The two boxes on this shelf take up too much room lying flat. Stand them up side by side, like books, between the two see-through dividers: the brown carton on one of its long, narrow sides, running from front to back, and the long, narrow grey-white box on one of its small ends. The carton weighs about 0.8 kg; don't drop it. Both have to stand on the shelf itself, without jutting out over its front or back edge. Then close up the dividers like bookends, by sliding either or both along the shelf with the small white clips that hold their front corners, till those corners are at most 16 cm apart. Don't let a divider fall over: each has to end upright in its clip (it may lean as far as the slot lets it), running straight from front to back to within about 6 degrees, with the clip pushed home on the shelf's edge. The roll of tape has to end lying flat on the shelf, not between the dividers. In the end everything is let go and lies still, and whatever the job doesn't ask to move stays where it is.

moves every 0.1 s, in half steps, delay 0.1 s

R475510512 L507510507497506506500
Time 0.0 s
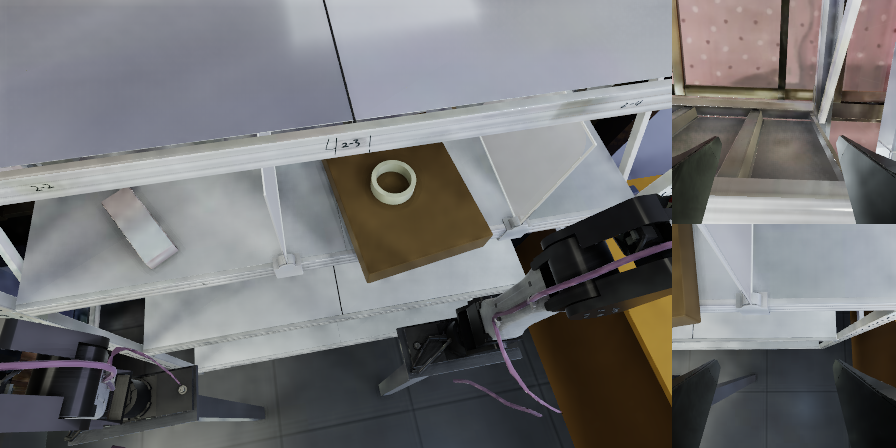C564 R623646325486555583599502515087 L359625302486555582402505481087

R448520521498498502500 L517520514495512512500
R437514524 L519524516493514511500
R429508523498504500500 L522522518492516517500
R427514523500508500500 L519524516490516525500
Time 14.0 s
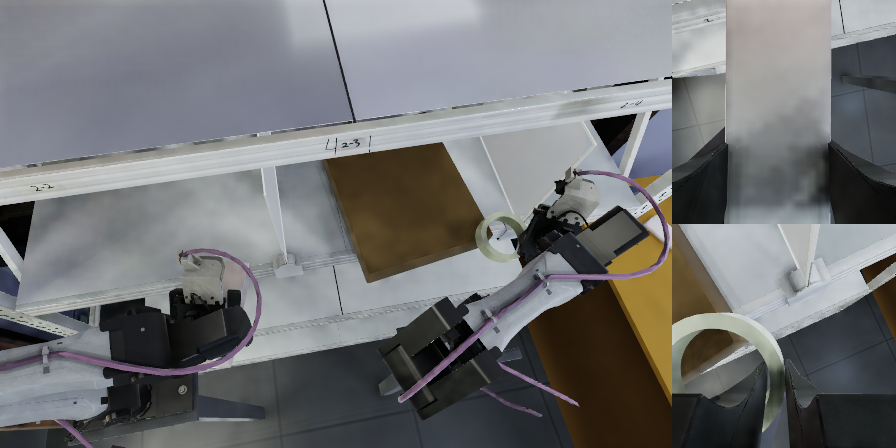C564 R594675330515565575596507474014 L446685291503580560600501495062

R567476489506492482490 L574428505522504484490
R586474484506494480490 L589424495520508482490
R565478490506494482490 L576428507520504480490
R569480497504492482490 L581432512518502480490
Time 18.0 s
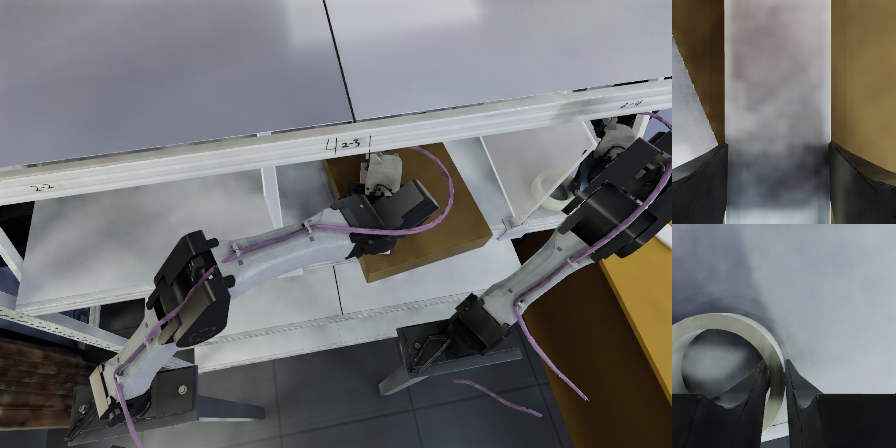C564 R639696373507574567599501488014 L519682347507566575600499492062

R504502498 L495460576526486501490
R504502498 L489466571524484500490
R502502496 L489472571524482500490
R502502496 L487476571524482500490
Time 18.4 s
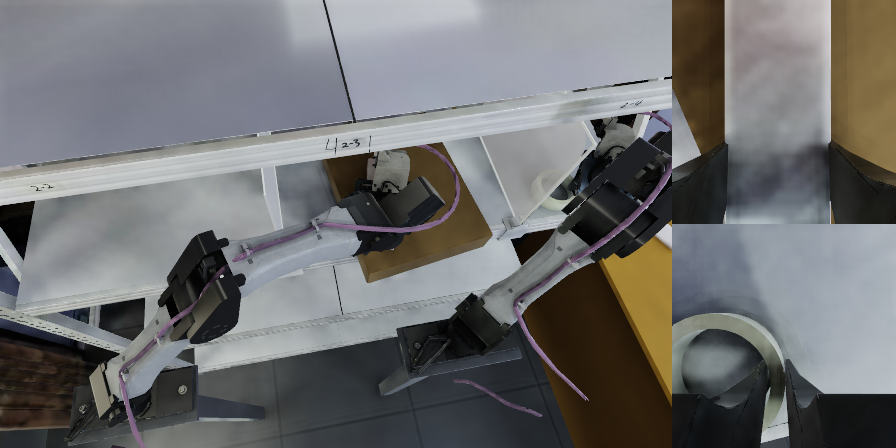C564 R639696374507574567599501488014 L522682349508565576599500490062

L485480569524482500490
L485484569522482500490
L485488569522482502490
L485488567522482500490
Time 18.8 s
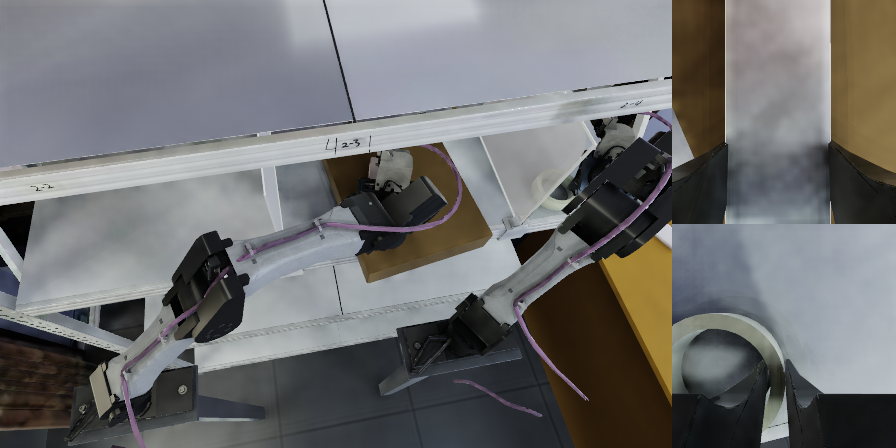C564 R639696374507574567599501488014 L523683350508564576599500489062

L482488565520480500490
L480488562520480500490
L478486562520480500490
L478486562520480500490
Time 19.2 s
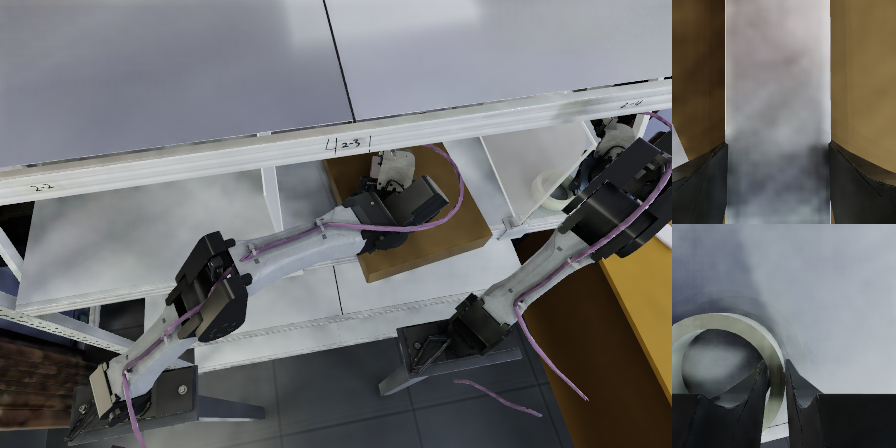C564 R639696374507574567599501488014 L524683351508564577599501489062

L478486562520480500490
L474488556518482502490
L472490543516484506490
L470490539514484505490
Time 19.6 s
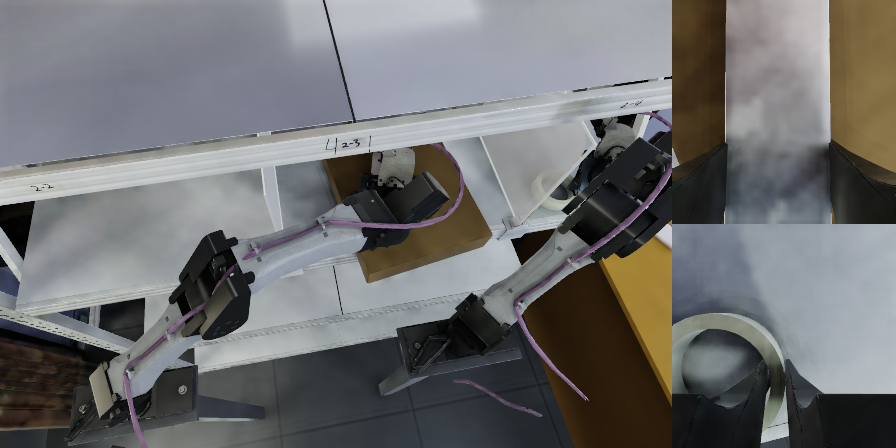C564 R639696374507574567599501488014 L525682353508562578600499491063

L470490535514486505490
L471490527512488505490
L474492518507490507490
L482496504505494509490
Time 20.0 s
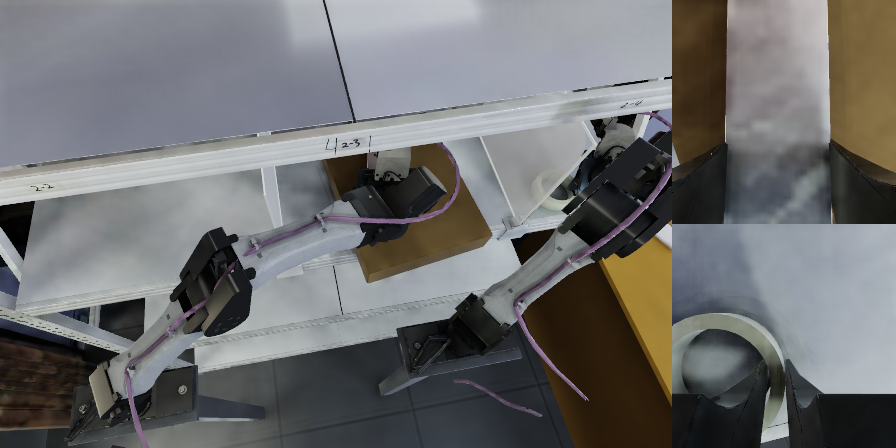C564 R639696374507574567599501488014 L523682358504558581600498496063

L495498493501500506490
L501496490
L503496490
L505496488
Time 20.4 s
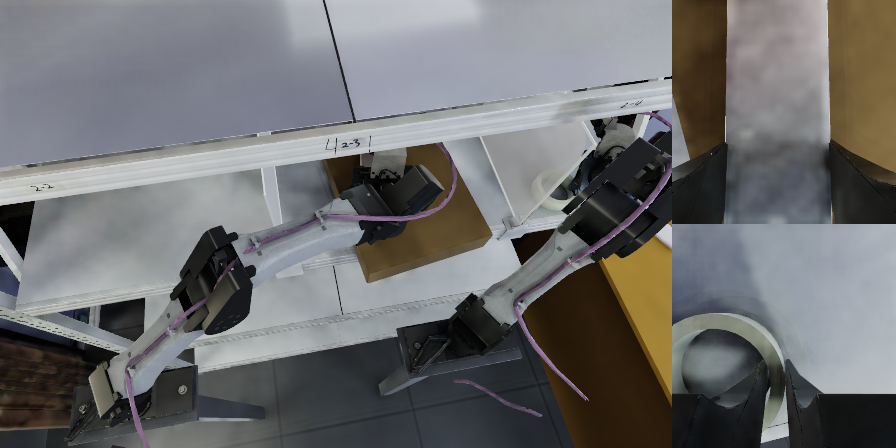C564 R639696374507574567599501488014 L521682360500556583600500499063

L507496489
L507496491
L507496491
L507496491
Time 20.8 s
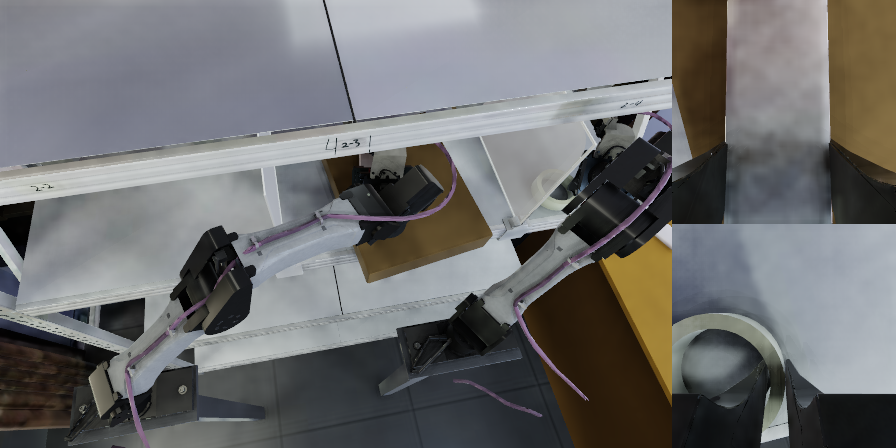C564 R639696374507574567599501488014 L520682360500556583600501499063

L507496493
L505496494
L504496496
L504496496
L502496496
L502496498
L502496498
L502496498
L502496498
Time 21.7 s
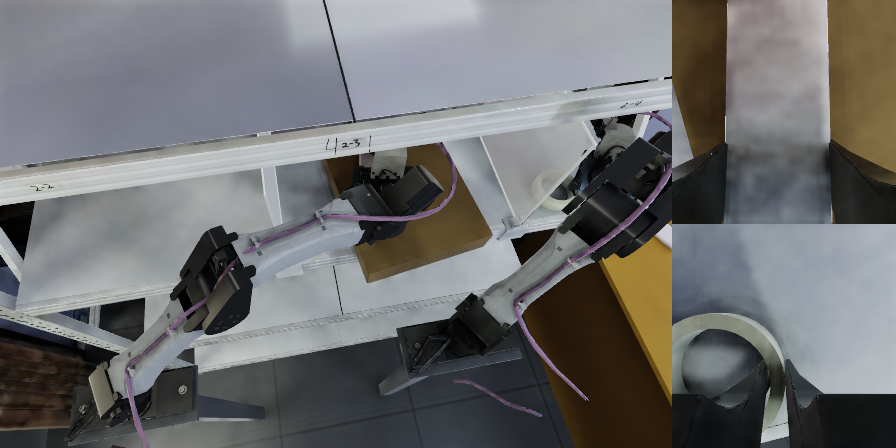C564 R639696374507574567599501488014 L520682360500557582600502498063

L502496498
L502496498
L502494498
L502494498500500498525
L502494498500500498525
L502494500500500498521
L506486503
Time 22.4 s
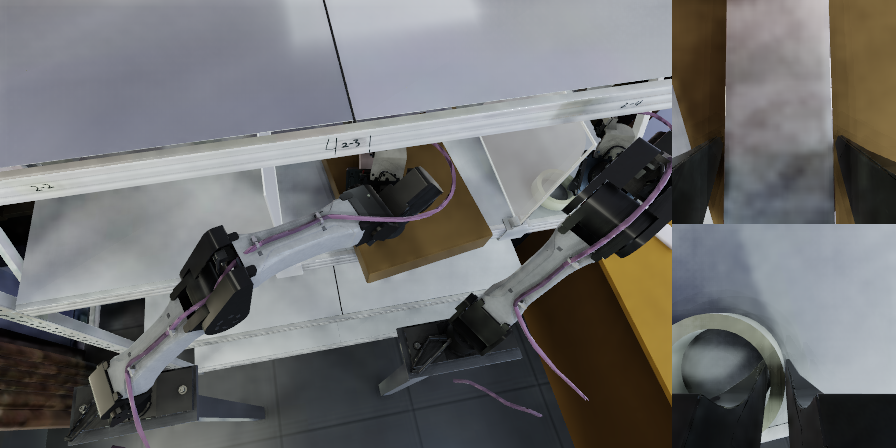C564 R639696374507574567599501488014 L520683359500558581600503498086

L504486504504498496500
L504486504504498496500
L504486504
L504486504
L504486504
L512474479504502496500
L521462452506506499500
L518448441510506499500
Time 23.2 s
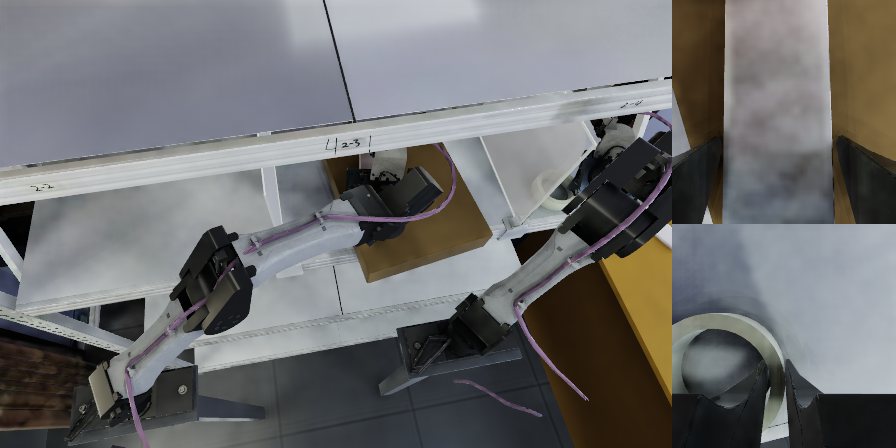C564 R639696374507574567599501488014 L520682358501558582600503497087

L512444439514504499500
R500500500500500500523 L497452447516500502500
R500500500500500500523 L489460453516498504500
R498500500500500500519 L477472444516492498500
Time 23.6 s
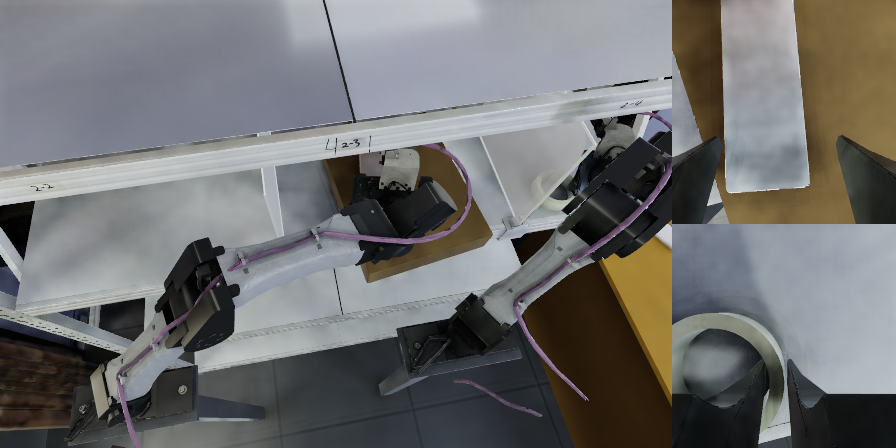C564 R639697373508575566599501488025 L524671349506551586600501493087

R499486506 L471478431517486490500
R501482508 L471488443513486489500
R515460493508502497500 L482494440516484477500
R528436479511506493500 L486502436519482470500
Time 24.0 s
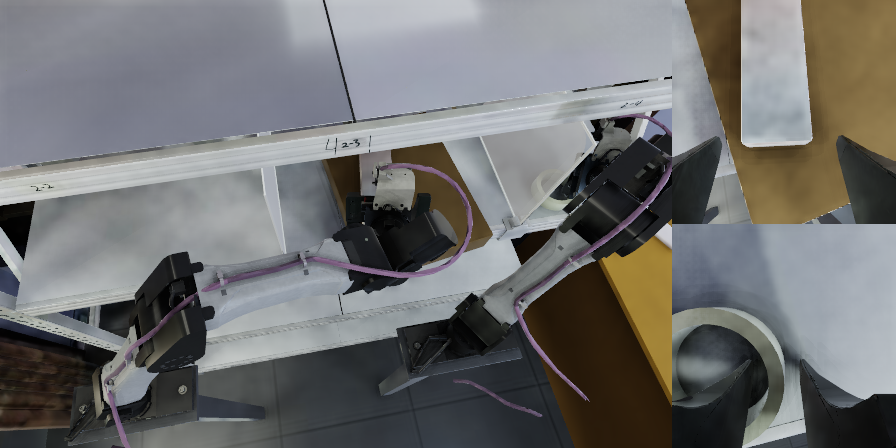C564 R639699373507576565599501487035 L521666339505545589600497496087

R524426478511506493500 L493514429518484464500
R520416480513504493500 L503516428516486459500
R497422468513500495500 L506518438512488461500
R479432450512500501500 L505518446512488463500
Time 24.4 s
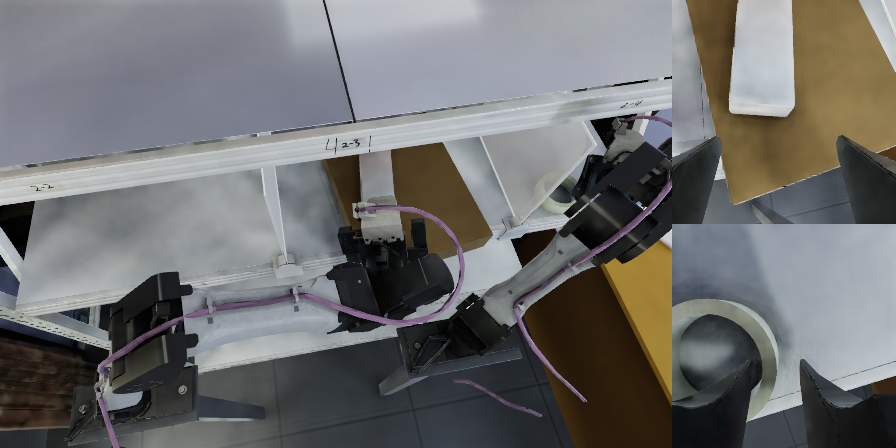C564 R642695368510575565599501484035 L523665327509534594597474500087

R475442449512498503500 L502518460509490469500
R479434448514500499500 L500516460509492473500
R479428446518500498500 L498514460509492473500
R477418444520500498500 L498512456509494473500
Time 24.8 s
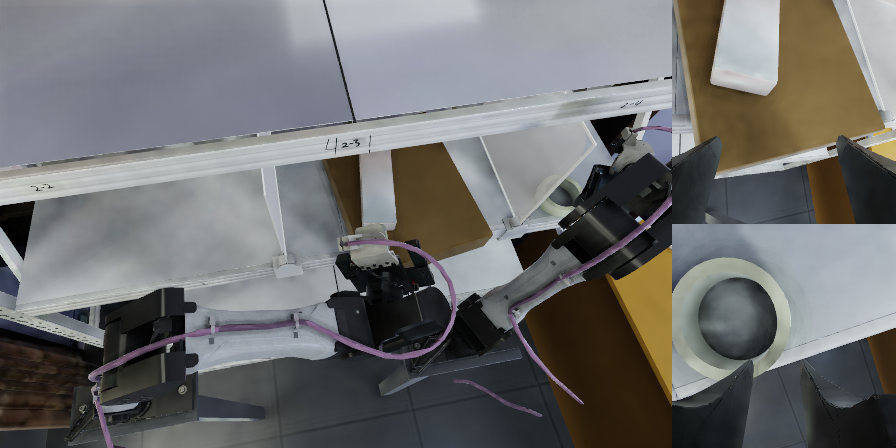C564 R638690357509575566598504481035 L525666320512527596590456501087

R475412445521500494500 L497514451509494473500
R469416447523500494500 L495516451507494473500
R465420448521500494500 L492518455507494473500
R459422452521500494500 L488524459507494471500
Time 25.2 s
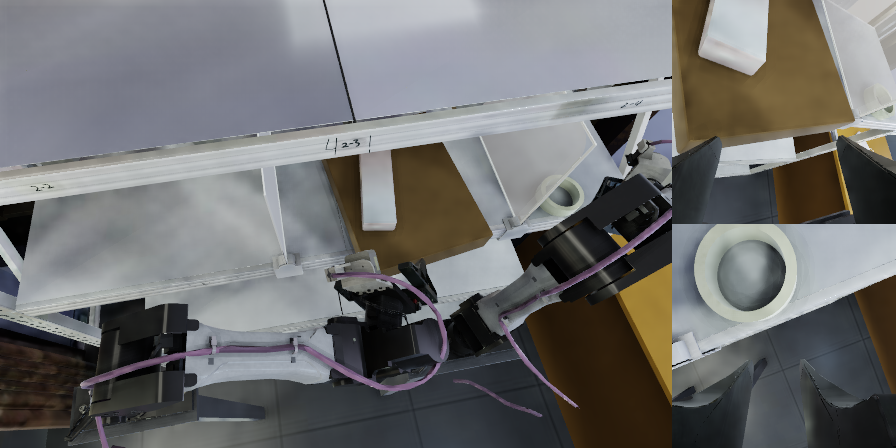C564 R635683347511572569597506478035 L527666313514521597582443501087

R450424455523500492500 L482530462505494472500
R448426459523500490500 L479534466505494474500
R439430466521500490500 L477546470503494474500
R432434471521500490500 L474560475502494476500
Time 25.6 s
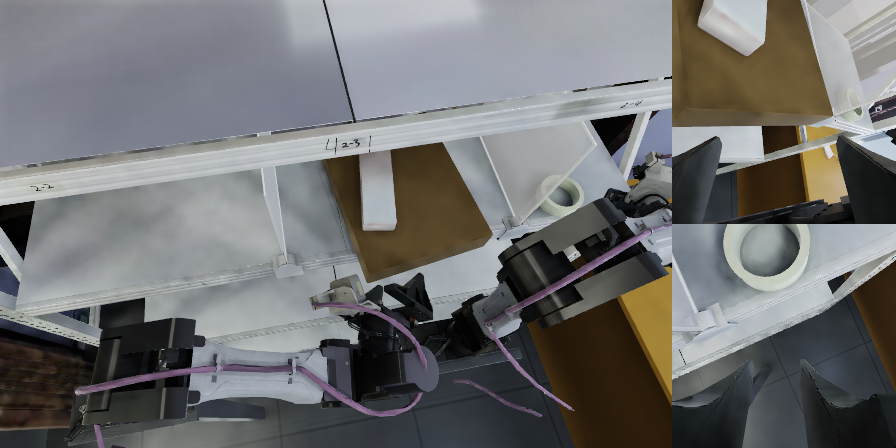C564 R627674336516566573597505474035 L526669306516515597569427500087

R428440475519500490500 L472572479500496478500
R423450486517498490500 L473576483500496480500
R416462500515494491500 L473584487498496484500
R409470507513492493500 L475590490497496486500
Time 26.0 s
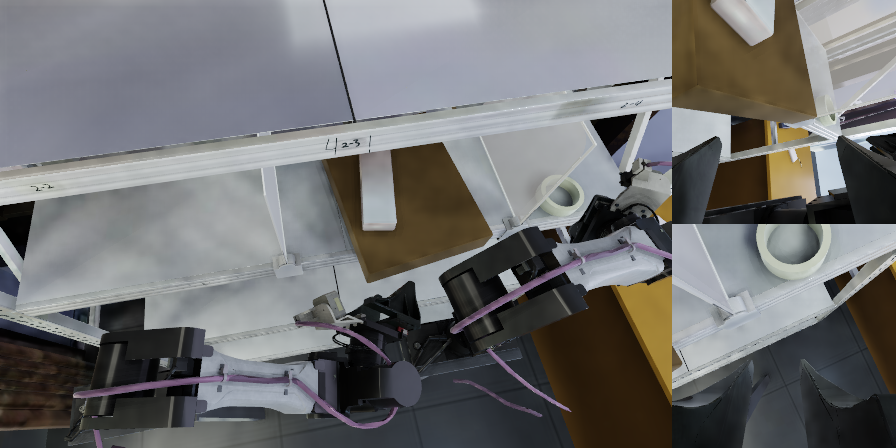C564 R615667331520561577596501473035 L524672304517512598552415501087

R427476511510492497500 L479586492499498492500
R426486513508494499507 L475588491499498492500
R420498514504494500507 L471592493497498490500
R412504514502496500505 L467598493497498488500
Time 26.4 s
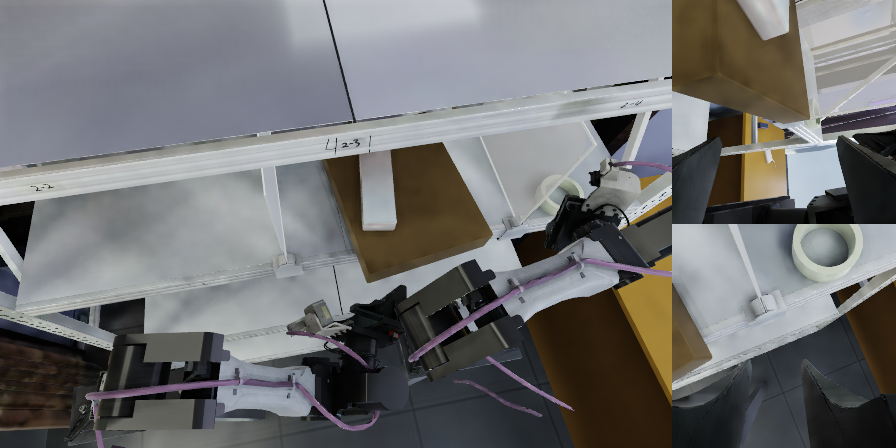C564 R603666332519558580598498478040 L522677303517510598539408503087

R416504518500498500508 L467600493497500486500
R418510518498500502507 L467598493497500486500
R430512517498502504500 L467594493497500490500
R440508518500506504507 L497578514497498488500
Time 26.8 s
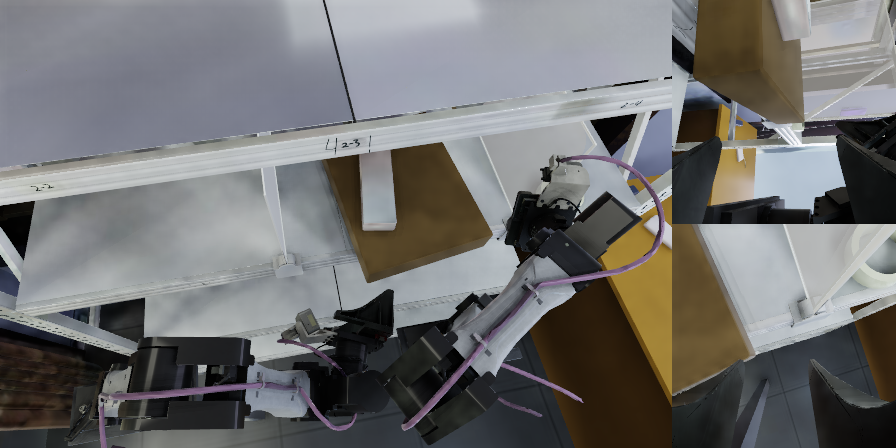C564 R588668336512558580599496487049 L520684303518508598521402504087

R444500521504506502507 L525564533498496484500
R448500519504508504505 L542556544498496484500
R444496521505508507508 L547546551499496488500
R439492524507508509508 L545544553499498492500
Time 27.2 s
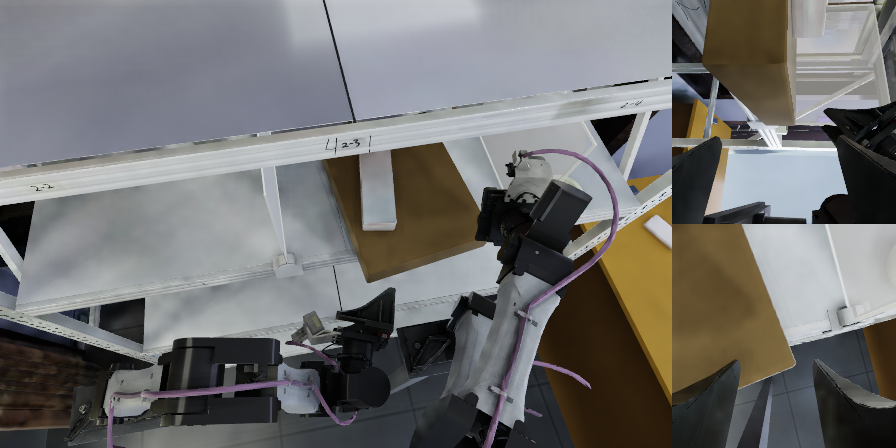C564 R577670339508559580600496493056 L523688305517506598507400505087

R450490521507510509500 L538546540500500500500
R450494521507514509507 L522548524499502508500
R445498525505514511507 L511548511499504512500
R446502523503512510500 L509544507497506510500
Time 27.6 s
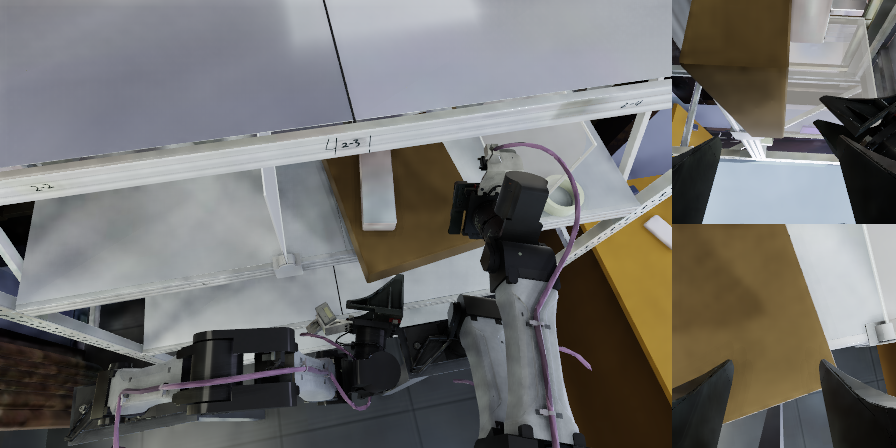C564 R564670344502558581600499498068 L529688312513504599498400504087

R448496523505514511507 L509544507497506510500
R441486524511514509507 L509544507497506508500
R433478526513512509505 L507542507497506508500
R433472524515514510508 L508538505497506508500
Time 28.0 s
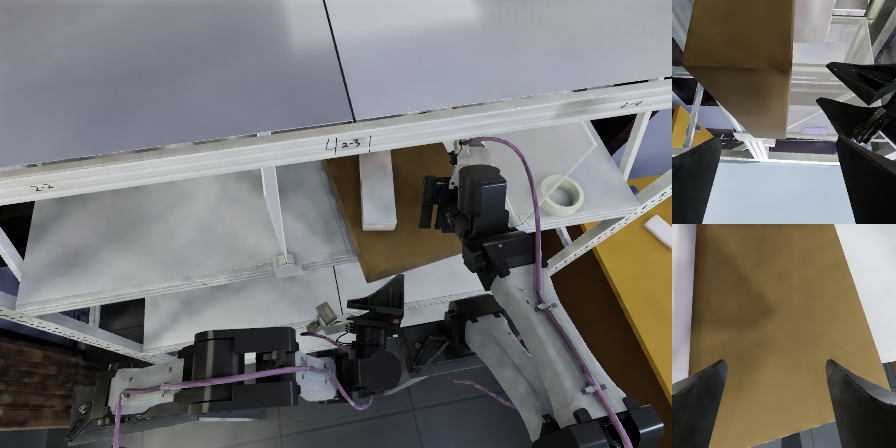C564 R552671347498558582600501501076 L529689312513504599499400504087

R433464526517514508507 L502526502499504506500
R431452529521514510500 L500512502
R453446528521516510500 L498504502
R453450524521516508500 L496500502
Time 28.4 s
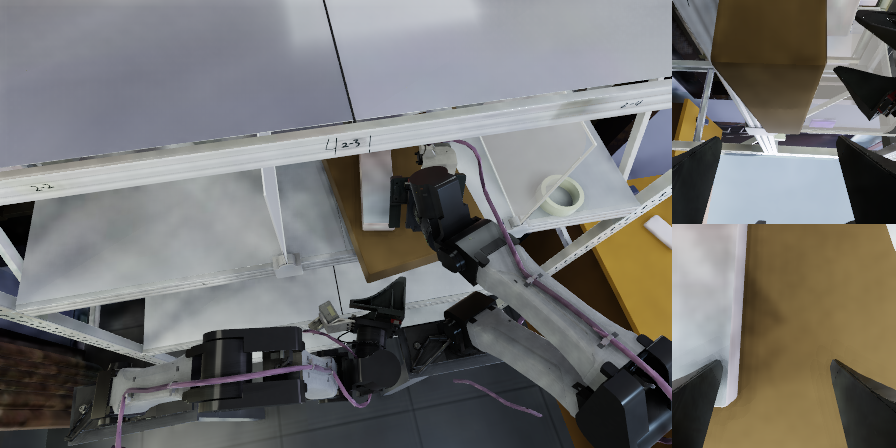C564 R539673349498557582600500503083 L530694312516506599502400505087

R450456521520512506500 L496498502
R446458521519510508500 L496498502
R454462518517510508500
R464460517515510510500
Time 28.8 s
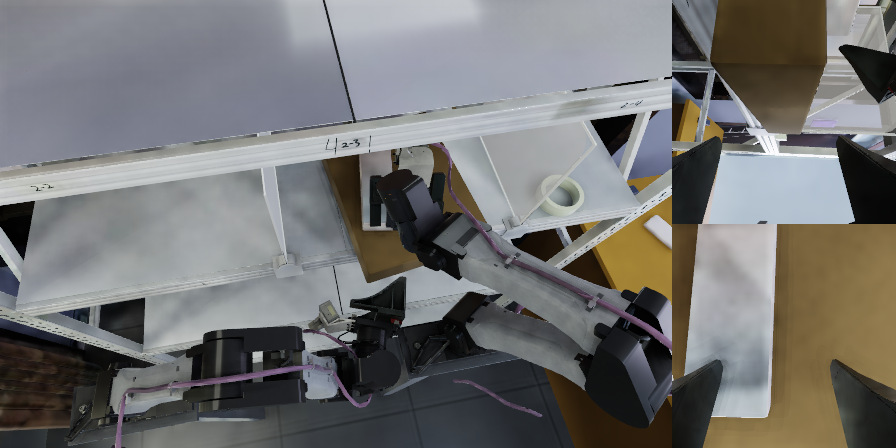C564 R531673350500554584600497502083 L530693312516505599502400505087

R466462515513510509500
R469464513513508509500
R469466513513506509500
R471470511511504509500
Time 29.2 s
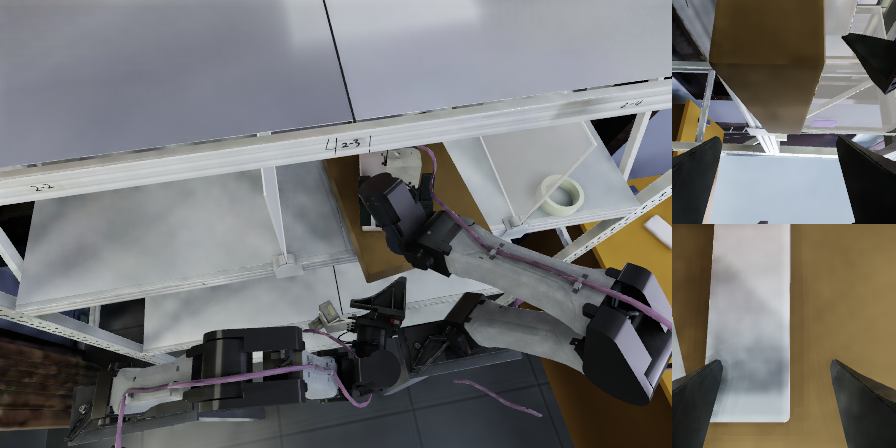C564 R527673350503552586600495500083 L530693312516505599503400505087

R471472509511504509500
R469472509509504509500
R469474507509502509500
R475474508507502511500
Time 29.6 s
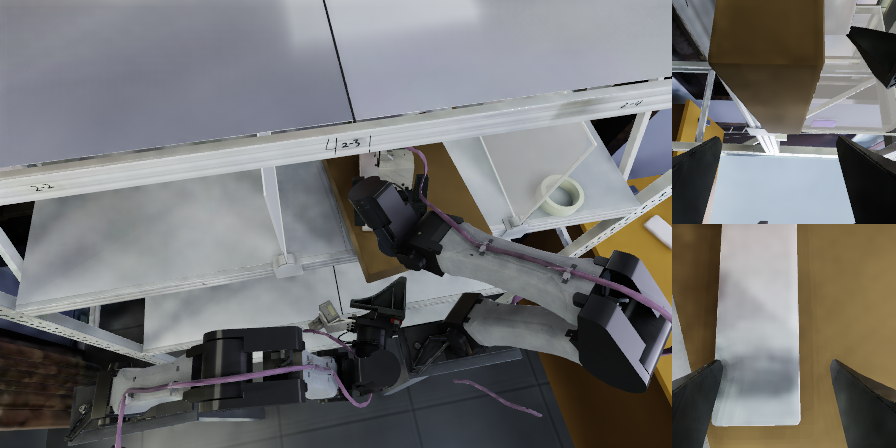C564 R525673351505550587600493499083 L530693312516505599503400505087

R479474506507502511500
R481472506507500513500
R481472508507500513500
R483472506507500511500
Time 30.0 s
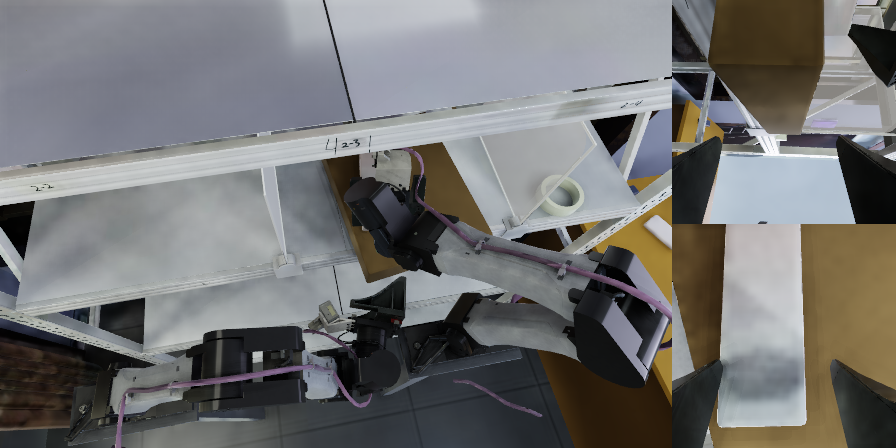C564 R525673351505549587600493498083 L530693312516505599503400505087

R483472506505500511500
R483474506505500511500
R487478505505500509500
R494488501
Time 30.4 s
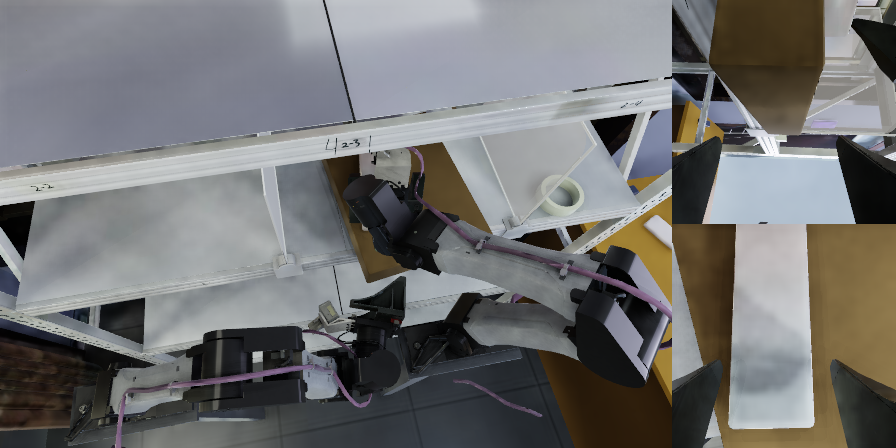C564 R523671351503548588600496498083 L530693312516505599503400505087

R498492502
R498492502
R498492502
R500496502
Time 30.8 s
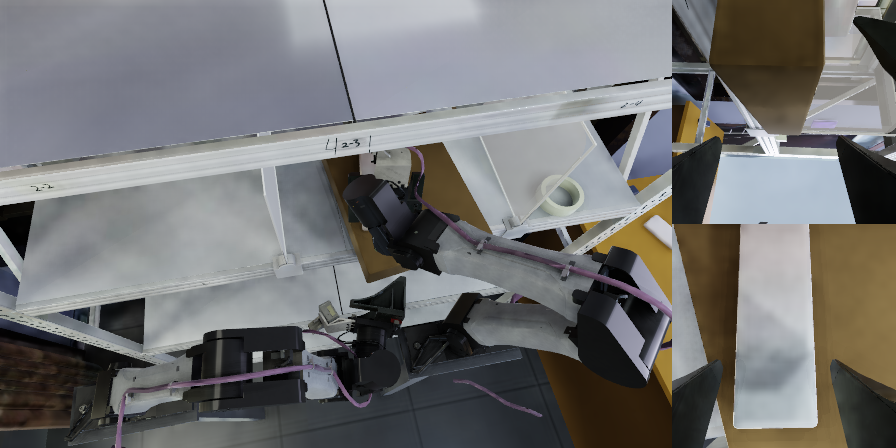C564 R522671352503547588600498498083 L530693312516505599503400505087

hold
hold
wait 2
L495504510500498500500
L492506521502494498500
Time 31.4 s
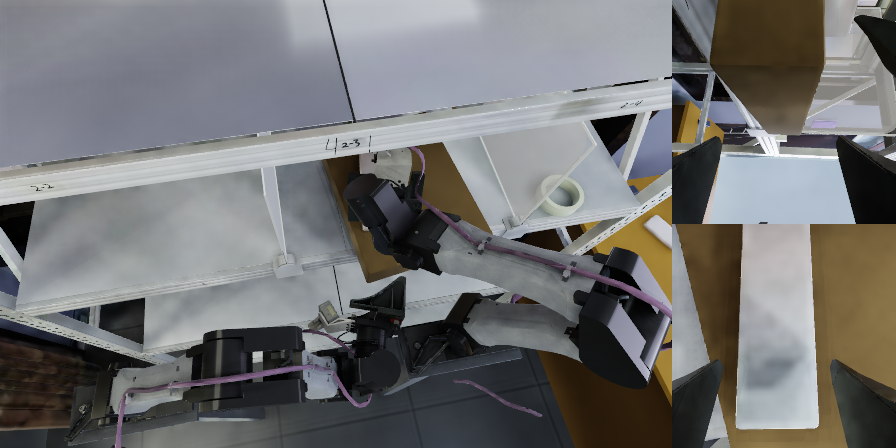C564 R522670352502547588600499498083 L530693312515505599502400505087

R513512513490504499500 L486510537504490500500
R521524528480508500500 L483518547506486505500
R517538536468506499500 L489516553505482509500
R507556533456498498500 L497508556503480506500
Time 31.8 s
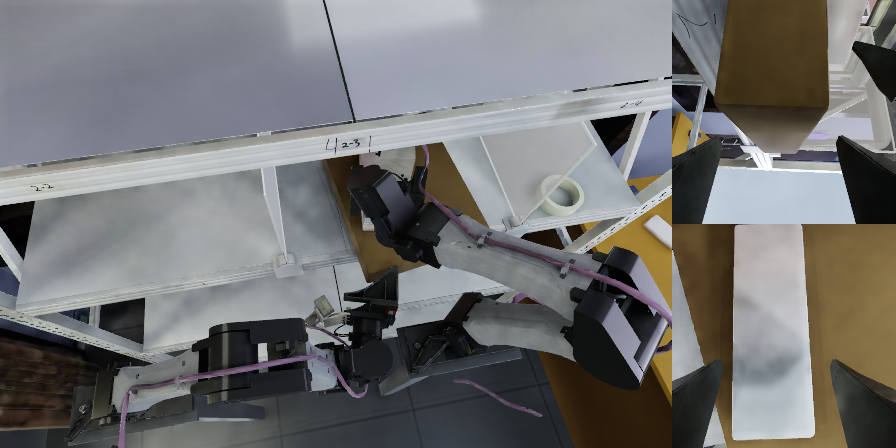C564 R524670355505551586600500495083 L527694318510503600499400503087

R498560524452494499500 L501498554504480504500
R492556517456492502500 L501496548504482502500
R495552506462492500500 L500500536502488504500
R500550498466492499500 L501502528502490504500
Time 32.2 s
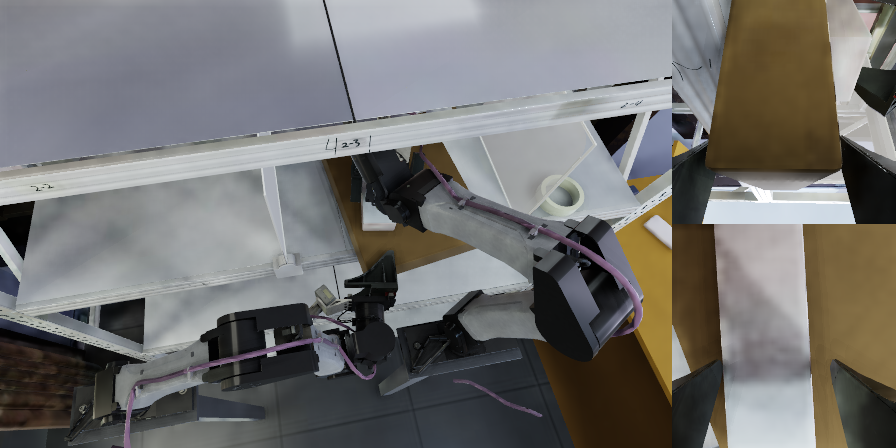C564 R524676360505567574600500494083 L525695327499501600500400501087

R502538500470494499500 L506500525502492502500
R502532502474496497500 L508500523502492502500
R500524498482496498460 L507500515500494502460
R501520494488496497460 L507498507500498502460
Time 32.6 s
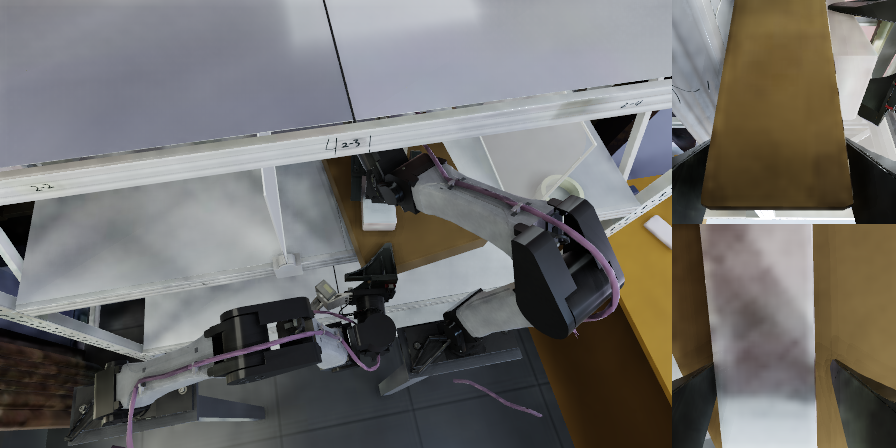C564 R524680361503576565600500495083 L524695331494500600501400500087

R503518490492496495460 L510496503500500500460
R497518488492494495460 L510500503500500502460
R493518485492492495460 L510500503500500502460
R491518485492492495460 L510500501500500502460
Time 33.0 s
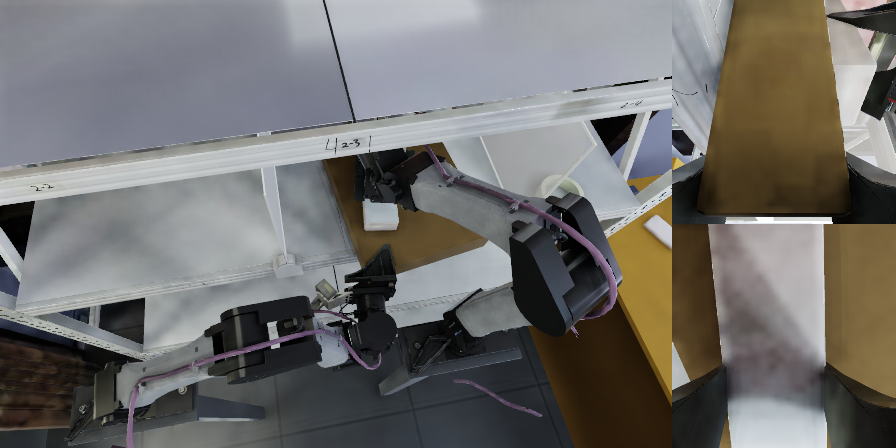C564 R523681361502577564600501496063 L524695332493500600500400500059

R493518485492492495490 L510500503500500502460
R493518485492494495490 L508500501
R493518487492494495490 L506500501
R493518487492494495490 L506500501
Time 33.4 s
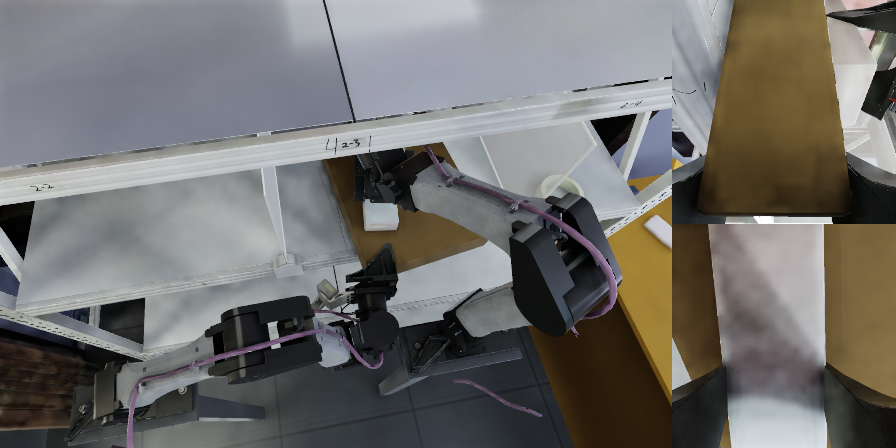C564 R523681361501577564600500497063 L524695332492500600501400500059

R495518487492494495490 L504500500
R495518487492496495490
R497516488492496495490
R499514490492496497490
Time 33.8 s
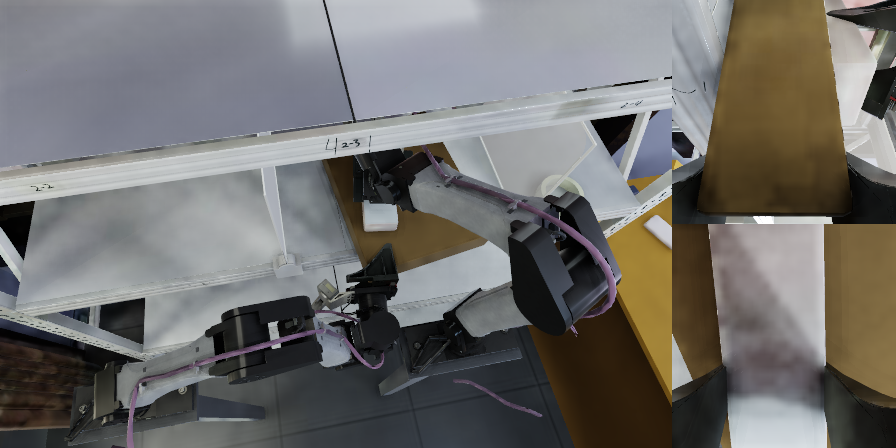C564 R522681361502577564600499498063 L525695332492500600501400500059

R499514490494496499490
R499512490494496499490
R499512490494498499490
R499512490494498499490
R499510492
R497510494
R497508494
R497508494
R497508494
R497508494
R499508494
R499508494
R499508494
R497508494
R497508494
R505500486506498501490
R512492477514498499490
R525478472528496501490
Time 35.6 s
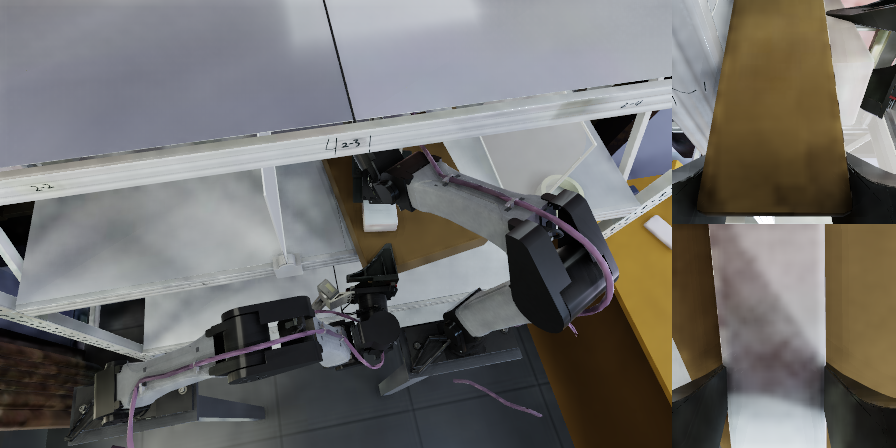C564 R522681360502577564600499499063 L525695332492500600501400500059

R534466477538498504490
R565462490539504508490
R592460501537512514490
R586468508527512509490
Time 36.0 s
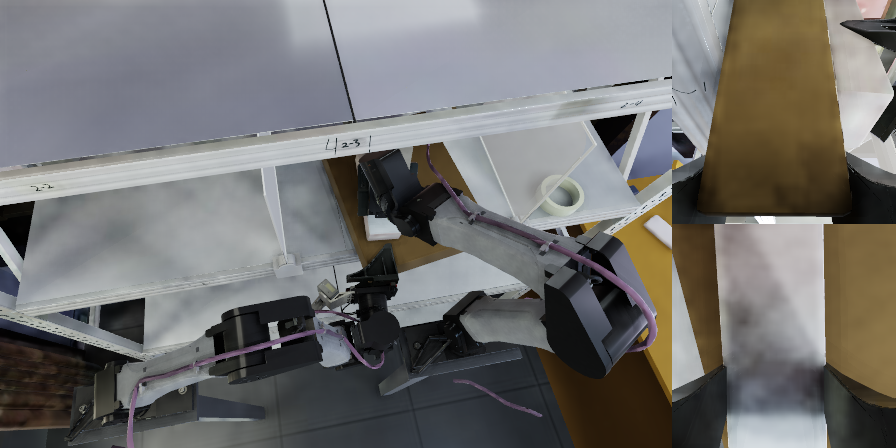C564 R524679355491567574600507506063 L525695332492500600501400500059

R586464502523508512490
R581456492522500520490
R569458495521500516490
R553452491518494520490
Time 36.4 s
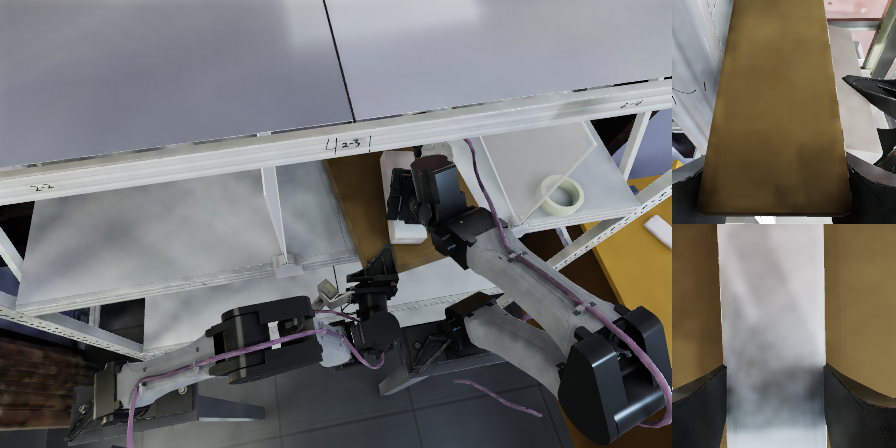C564 R537677352487562578599516504063 L525695332492500600501400500059

R552452487512490523490
R562436484512490523490
R555414491518486522490
R532412503523486516490
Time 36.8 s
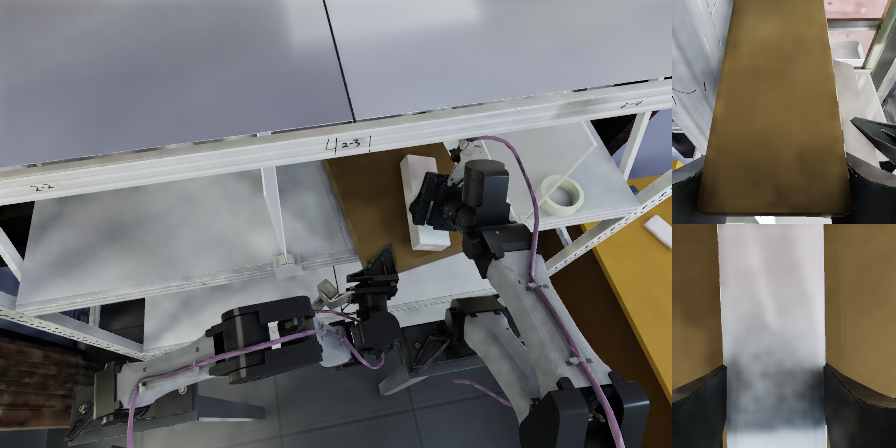C564 R547676347478563574596529504063 L525695332492500600501400500059

R536406506523484516490 L496490498500502504490
R549420491512484517490 L488478497497502510490
R564426484509484515490 L488466497494502516490
R562428486511478511490 L486454495494500520490
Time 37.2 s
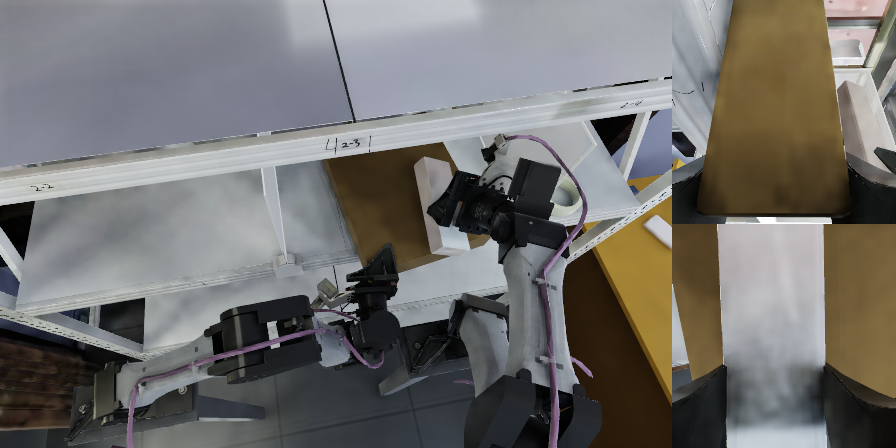C564 R552670343468563571591542504063 L525695332492500600502400501059

R544428498522474502490 L482446494494498523490
R531434507529472495490 L477444492493498525490
R523448512529480487490 L471434487493498529490
R523460516528488485490 L467430485493496531490
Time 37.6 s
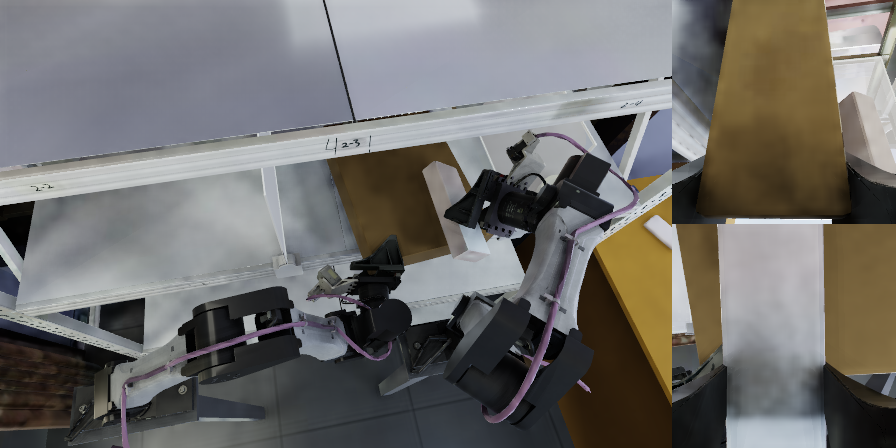C564 R558665338452562562583556508063 L525687333495504600515401505059

R523470516522496484490 L467420485495494528490
R521474514517502486490 L472412483498492522490
R523474514513504487490 L473424487501490514490
R523474512513506487490 L469418487502490516490
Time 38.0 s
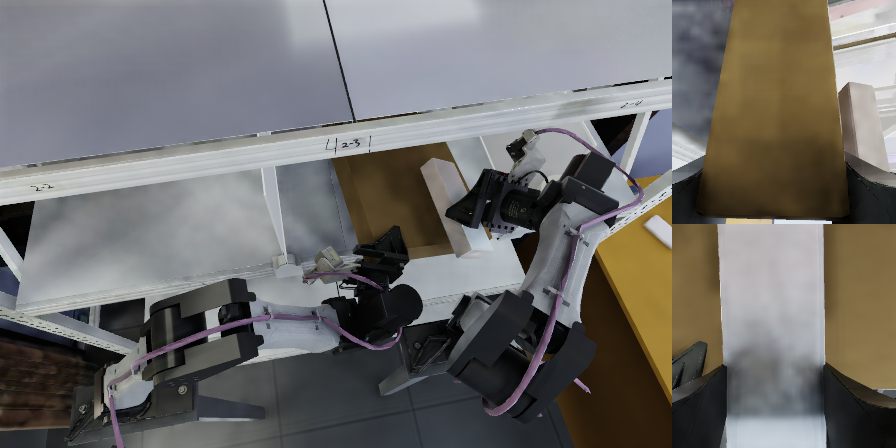C564 R558663339449559562583554517062 L524676333498512599534407512059

R519478512511504489490 L461412486502490518490
R511486507509504491490 L453400485504488524490
R508492505505502494490 L447396487503488526490
R506498501 L445398489507486527490
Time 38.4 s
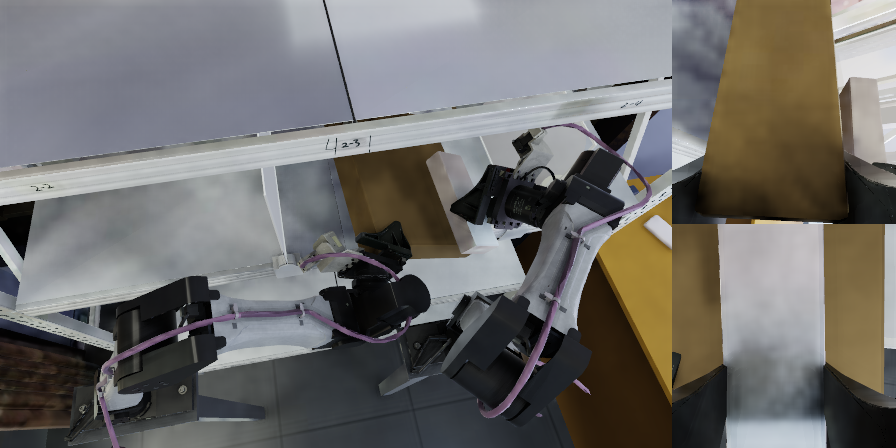C564 R560661340452558566585549519062 L522668331500518598549414516059

R504500500 L441398488509486529490
L438400492513484529490
L434400496515484532490
L434400500515486532490
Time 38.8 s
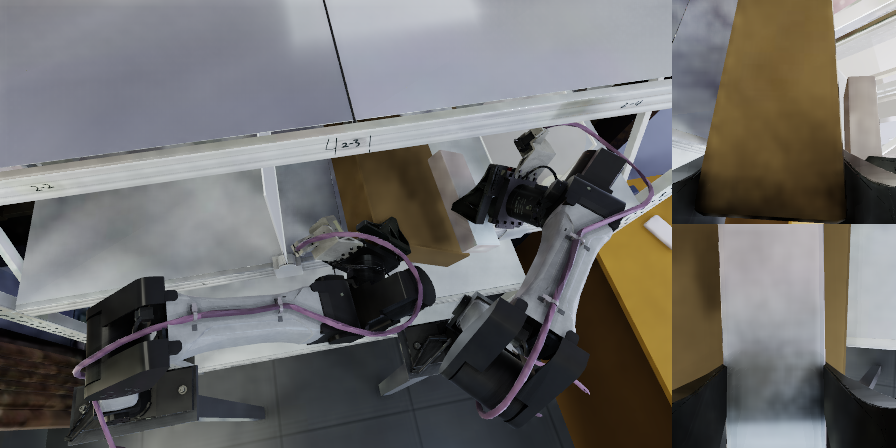C564 R560660340453558567585549519062 L518659329499524597565426518060

L432400501517486534490
L427400505517486534490
L425402509519484534490
L422406514521484536490
